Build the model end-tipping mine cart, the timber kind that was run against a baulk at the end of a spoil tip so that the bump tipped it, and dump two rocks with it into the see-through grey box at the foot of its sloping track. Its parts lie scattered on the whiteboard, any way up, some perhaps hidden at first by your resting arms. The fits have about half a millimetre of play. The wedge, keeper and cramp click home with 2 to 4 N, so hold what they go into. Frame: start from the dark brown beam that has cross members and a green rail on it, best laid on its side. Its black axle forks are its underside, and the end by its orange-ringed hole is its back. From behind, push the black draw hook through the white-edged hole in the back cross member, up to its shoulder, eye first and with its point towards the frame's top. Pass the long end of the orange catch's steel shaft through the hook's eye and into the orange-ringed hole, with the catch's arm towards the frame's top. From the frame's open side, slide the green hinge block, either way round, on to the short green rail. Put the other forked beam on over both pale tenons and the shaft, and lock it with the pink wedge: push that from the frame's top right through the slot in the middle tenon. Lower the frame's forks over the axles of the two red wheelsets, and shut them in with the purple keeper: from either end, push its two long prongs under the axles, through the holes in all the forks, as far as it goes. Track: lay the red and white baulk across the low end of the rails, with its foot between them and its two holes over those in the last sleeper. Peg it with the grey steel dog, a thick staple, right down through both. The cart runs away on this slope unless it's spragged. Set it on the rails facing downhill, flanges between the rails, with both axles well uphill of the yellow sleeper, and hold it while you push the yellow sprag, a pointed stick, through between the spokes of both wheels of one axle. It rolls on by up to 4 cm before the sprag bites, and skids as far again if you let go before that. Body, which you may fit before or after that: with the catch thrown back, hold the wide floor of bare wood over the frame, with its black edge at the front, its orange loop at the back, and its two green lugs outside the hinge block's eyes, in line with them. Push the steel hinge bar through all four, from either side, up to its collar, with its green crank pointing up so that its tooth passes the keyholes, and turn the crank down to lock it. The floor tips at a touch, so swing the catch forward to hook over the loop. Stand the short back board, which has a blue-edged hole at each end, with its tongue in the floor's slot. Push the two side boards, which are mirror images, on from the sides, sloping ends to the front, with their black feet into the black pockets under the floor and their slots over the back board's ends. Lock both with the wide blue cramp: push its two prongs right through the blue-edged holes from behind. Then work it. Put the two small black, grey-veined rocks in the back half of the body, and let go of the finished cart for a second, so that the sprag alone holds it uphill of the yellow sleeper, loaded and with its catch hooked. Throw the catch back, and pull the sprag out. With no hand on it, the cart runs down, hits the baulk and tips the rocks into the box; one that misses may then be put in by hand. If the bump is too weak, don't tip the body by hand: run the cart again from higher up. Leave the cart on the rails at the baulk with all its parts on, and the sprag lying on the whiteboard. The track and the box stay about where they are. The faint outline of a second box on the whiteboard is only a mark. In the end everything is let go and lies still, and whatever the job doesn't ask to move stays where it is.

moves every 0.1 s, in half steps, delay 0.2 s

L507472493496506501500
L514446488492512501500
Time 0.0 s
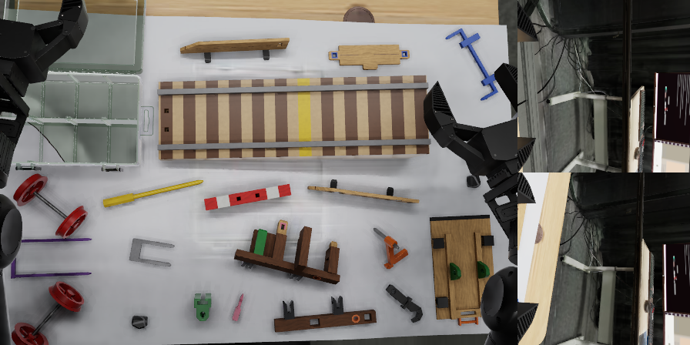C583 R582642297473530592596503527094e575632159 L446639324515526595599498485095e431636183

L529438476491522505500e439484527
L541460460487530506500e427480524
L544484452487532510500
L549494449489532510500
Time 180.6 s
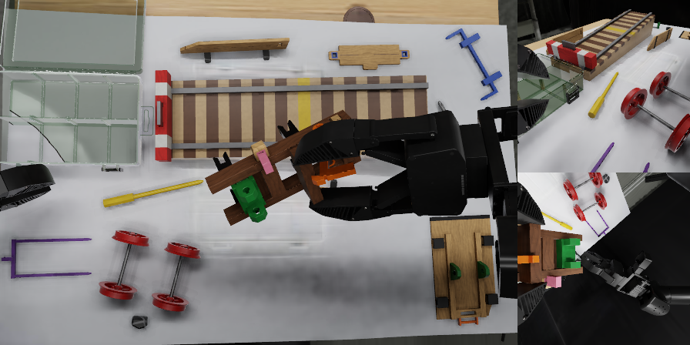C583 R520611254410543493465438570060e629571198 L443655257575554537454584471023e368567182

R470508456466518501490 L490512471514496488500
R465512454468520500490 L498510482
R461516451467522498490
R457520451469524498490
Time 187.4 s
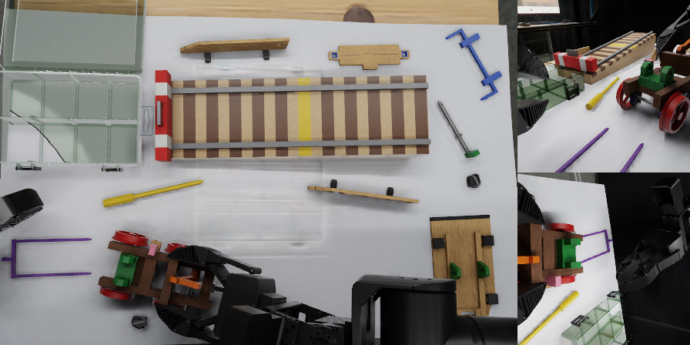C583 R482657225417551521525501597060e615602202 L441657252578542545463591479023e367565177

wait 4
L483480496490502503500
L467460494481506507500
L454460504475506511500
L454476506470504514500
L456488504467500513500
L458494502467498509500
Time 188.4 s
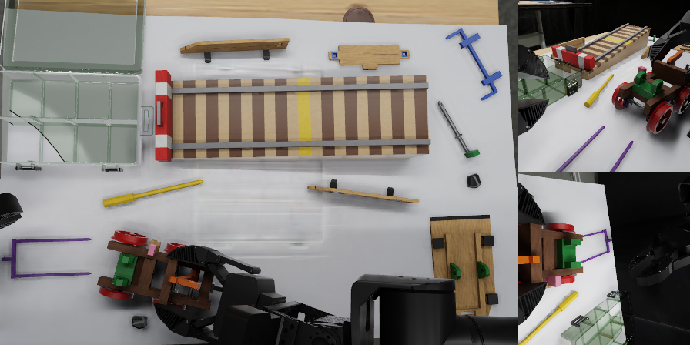C583 R482657225417551521525501597060e615602202 L434651249577556532456582463023e367562176

L461500495465494507500
L461504493464490505500
L464508487466486503500
L465514483464484501500
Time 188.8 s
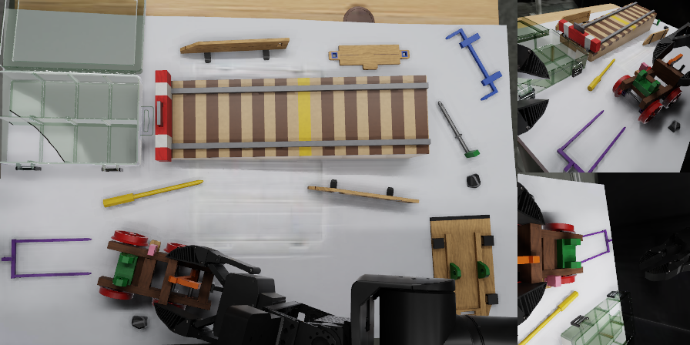C583 R482657225417551521525501597060e615602202 L426651248573566518454567441023e367563178

L469516478464484499500
L468520476465482497500
L472520474465480495500
L474522473465480493500
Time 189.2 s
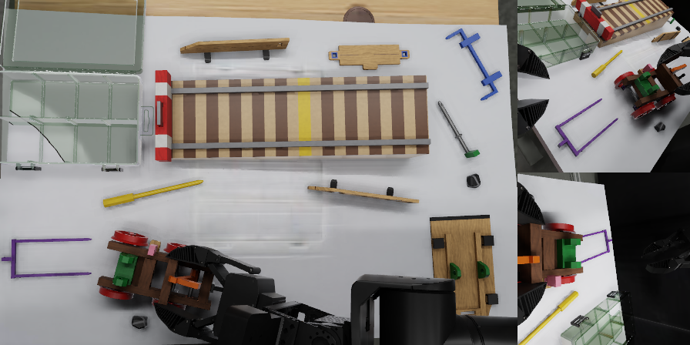C583 R482657225417551521525501597060e615602202 L420653244572568510464550421023e367565179

L476524473466482490495
L476526471466482490495
L480528468466480490500
L481528468468480488500
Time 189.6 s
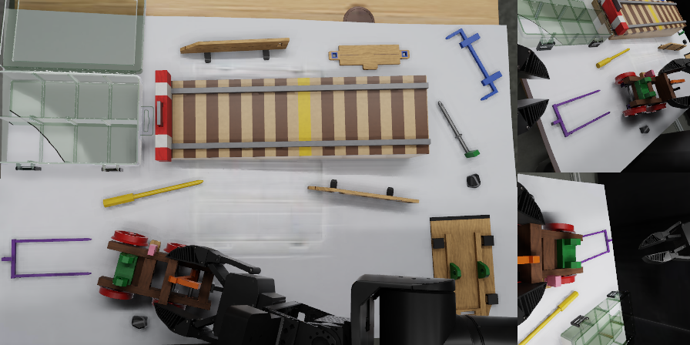C583 R482657225417551521525501597060e615602202 L416656239576565504478531407020e367567180

L487530467468482486500
L492530469470484488500
L495524476481490493500
L500520484487494496500
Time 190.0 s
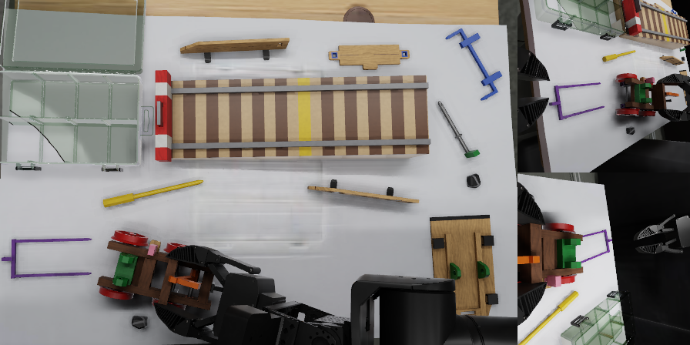C583 R482657225417551521525501597060e615602202 L414661234582557501494512401019e368570181

L507516491491496495500
L509516491492496497500
L507514491494496497500
L509512491494498497500
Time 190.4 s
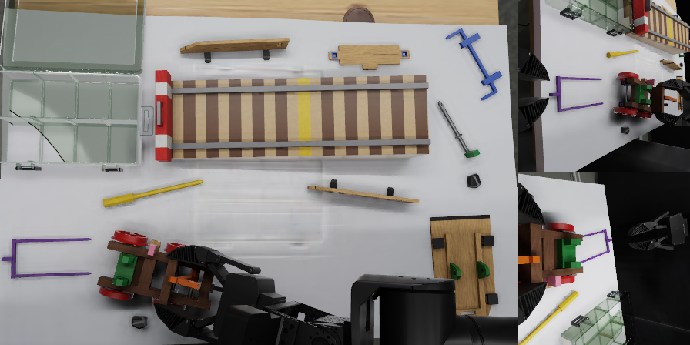C583 R482657225417551521525501597060e615602202 L415664232583555501498505400019e368572182

L509512491494498497500
L505512493494496497500
L501508494
L499506496
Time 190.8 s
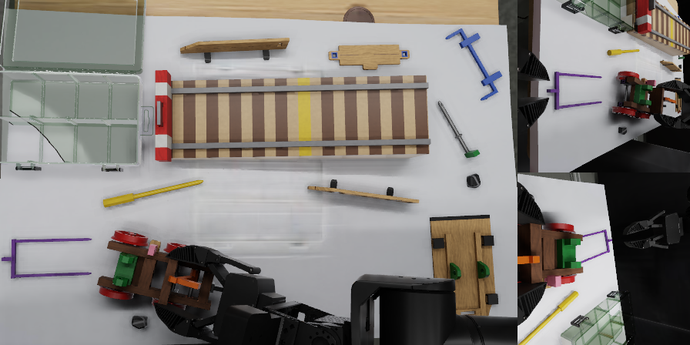C583 R482657225417551521525501597060e615602202 L416666231585553501500501400019e368574182

hold
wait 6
L512508500
L522514499
L526512500
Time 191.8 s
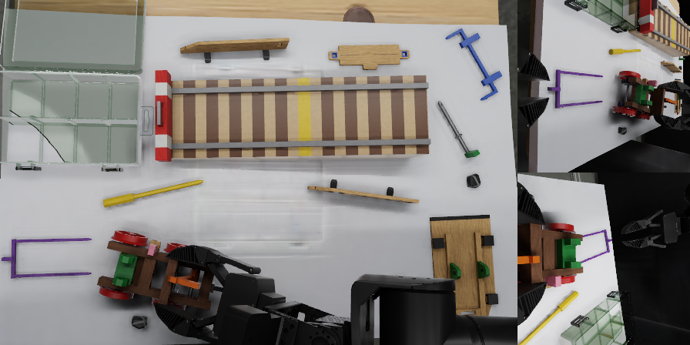C583 R482657225417551521525501597060e615602202 L417667230585553501501500400019e369575182

L516504500
L514504500
L514506500500500502500
L516506500
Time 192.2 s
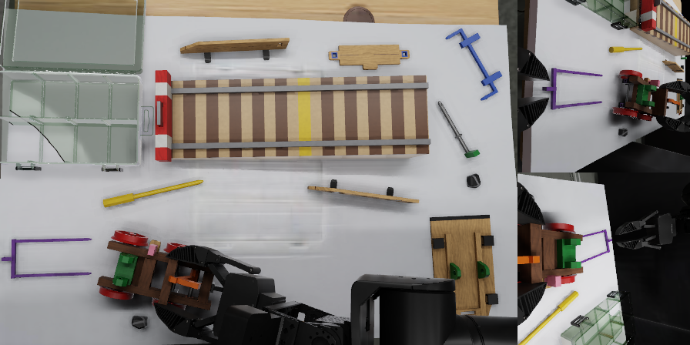C583 R482657225417551521525501597060e615602202 L420669230585553500501500400019e369575183

L514504502
L513504504
L512504502
L510502503
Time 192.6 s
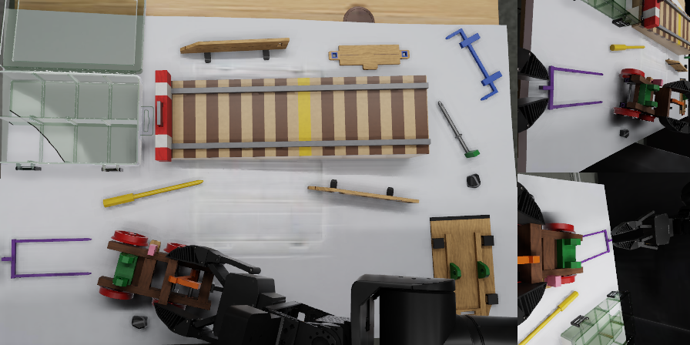C583 R482657225417551521525501597060e615602202 L423671230584554500500500400019e369576183

L506500501502500500481
L504498501502500500481
L502498502500500500488
hold
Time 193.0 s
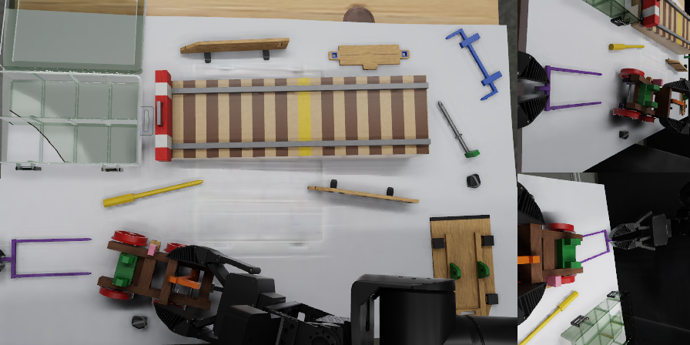C583 R482657225417551521525501597060e615602202 L424671230584554500500500400004e369576183

hold
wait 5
L500486500
L500472500
L499460510503504508497
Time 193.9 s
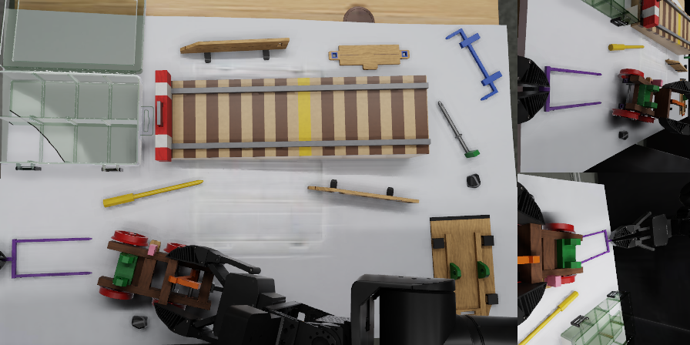C583 R482657225417551521525501597060e615602202 L424670230584554500500500400004e369574182

L500454518506508513497
L511464533508518515497
L519484536504526516497
L531498534500524500497
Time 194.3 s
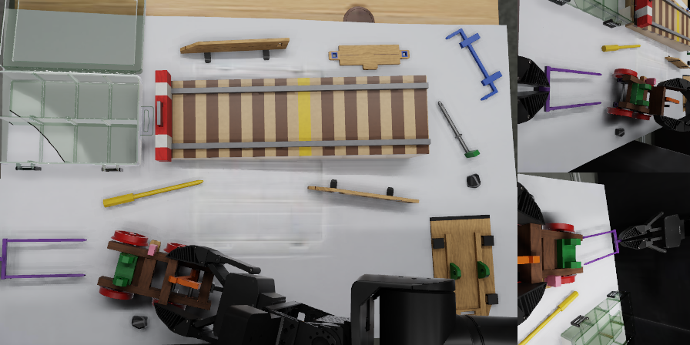C583 R482657225417551521525501597060e615602202 L423664232579561495493501400004e368570181

L534506524498518486497
L522516513496512486496
L515516506497508490496
L514516500497504492497
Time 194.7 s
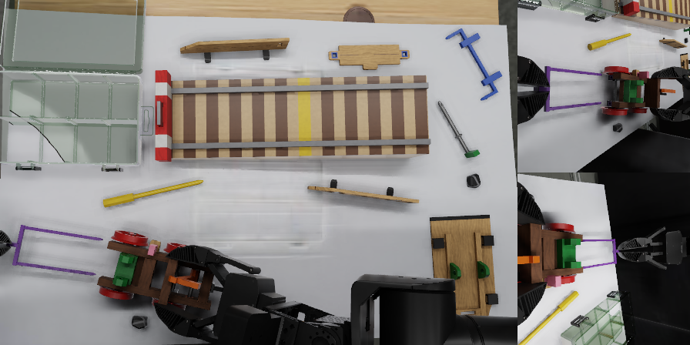C583 R482657225417551521525501597060e615602202 L430664237580558483479501402004e369575187

L514514496497502492496
L512512496497504494496
L512510496497504494496
L512508498497502494496
